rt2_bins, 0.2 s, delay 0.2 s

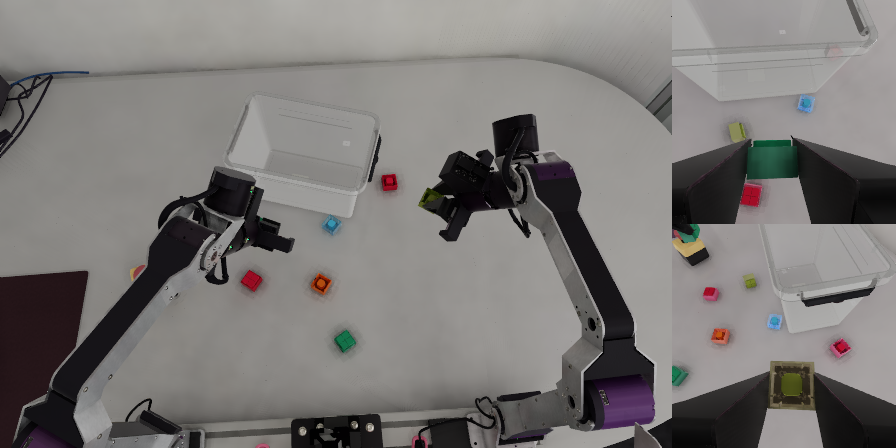R 371 -187 228, 33 51 -79, 86 -51 3, 31. L 351 111 211, 50 -22 -84, -40 -92 0, 31. Camera 18 -15 923, 41 0 -91, -5 -100 -2

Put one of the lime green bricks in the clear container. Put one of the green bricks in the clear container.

0 143 146 132 130 126 132 235 147 125 134 128 126 127 239
